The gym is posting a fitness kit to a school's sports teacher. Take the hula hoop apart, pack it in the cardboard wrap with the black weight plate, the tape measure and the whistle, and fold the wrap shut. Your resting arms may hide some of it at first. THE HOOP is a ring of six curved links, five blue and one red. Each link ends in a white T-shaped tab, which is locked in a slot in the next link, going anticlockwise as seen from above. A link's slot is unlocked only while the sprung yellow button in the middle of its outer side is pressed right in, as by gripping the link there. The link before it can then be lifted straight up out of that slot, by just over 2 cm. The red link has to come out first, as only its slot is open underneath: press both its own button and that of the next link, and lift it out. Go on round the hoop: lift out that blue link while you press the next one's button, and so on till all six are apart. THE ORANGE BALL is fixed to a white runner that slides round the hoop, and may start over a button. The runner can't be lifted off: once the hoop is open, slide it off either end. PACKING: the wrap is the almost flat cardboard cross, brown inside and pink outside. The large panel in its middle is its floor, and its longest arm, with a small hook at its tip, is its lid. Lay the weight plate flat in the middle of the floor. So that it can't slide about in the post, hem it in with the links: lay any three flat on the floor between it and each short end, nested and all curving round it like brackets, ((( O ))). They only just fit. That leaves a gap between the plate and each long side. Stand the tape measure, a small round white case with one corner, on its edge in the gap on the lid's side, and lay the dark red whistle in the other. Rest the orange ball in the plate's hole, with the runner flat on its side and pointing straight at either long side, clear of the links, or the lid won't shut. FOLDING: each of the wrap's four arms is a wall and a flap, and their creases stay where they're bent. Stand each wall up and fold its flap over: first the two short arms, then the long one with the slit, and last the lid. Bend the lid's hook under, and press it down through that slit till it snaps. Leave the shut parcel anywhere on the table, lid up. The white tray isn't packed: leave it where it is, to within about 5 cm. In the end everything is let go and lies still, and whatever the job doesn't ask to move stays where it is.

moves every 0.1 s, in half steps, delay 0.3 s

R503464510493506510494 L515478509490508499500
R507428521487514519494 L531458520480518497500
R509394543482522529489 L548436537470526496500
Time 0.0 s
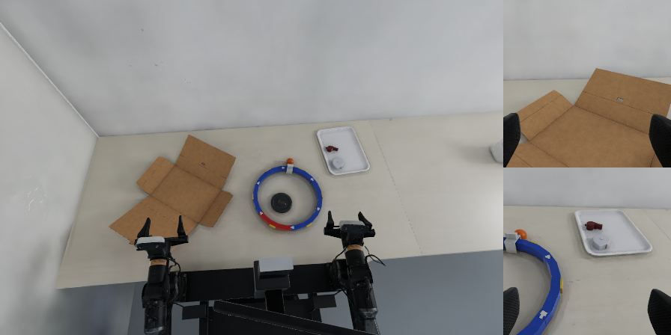C560 R584724328507533594600494495100 L424713320492513599600503507100

R510378561480526533492 L559426548466530494500
R507398569482524531489 L559438552468526496500
R507422569484524525492 L555454552472522498500
R507438569485522521500 L553466552474520498500
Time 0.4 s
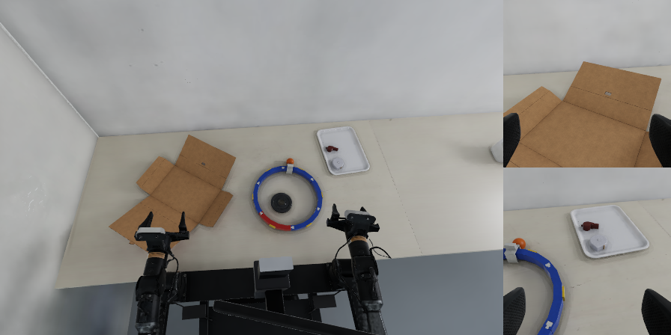C560 R584716331509540591599501489090 L428708323499523597600504500100

R509456551489516511500 L538476537482512499500
R510462557489514509492 L541480539482512501500
R509468567487516513492 L549482545480514501500
R509464579487518519500 L558480554478516502500
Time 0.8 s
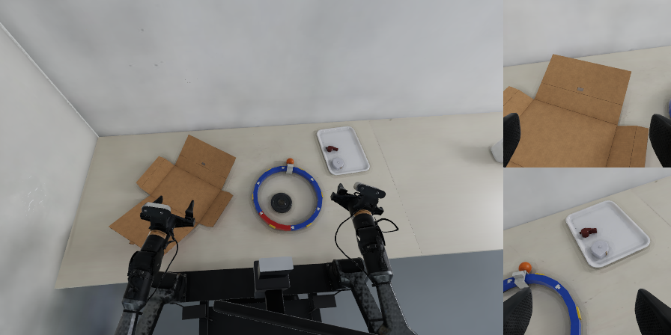C560 R585700343513552585595518474080 L438699332515540590599500484100

R506472561491514515500 L545482541484512501500
R506480565491516515493 L551490542484514501500
R507486573489518515493 L559498546482514501500
R510486585487520517500 L573498551480518503500
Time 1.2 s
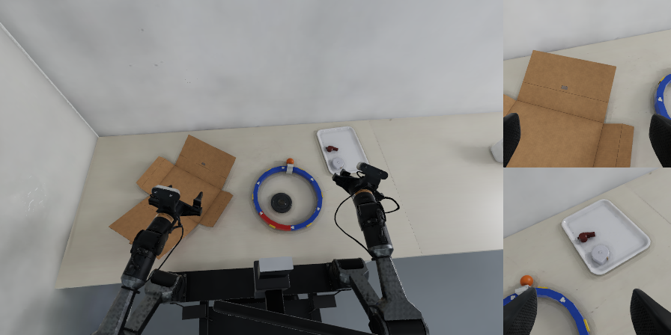C560 R586695353516558580591523466072 L445696339521550584597500476100

R510490565491514511500 L556498538484512501500
R507500567491514511493 L558504536484512501500
R509504573491516513493 L566512537482514503500
R510508587489520515500 L577512541482516503500
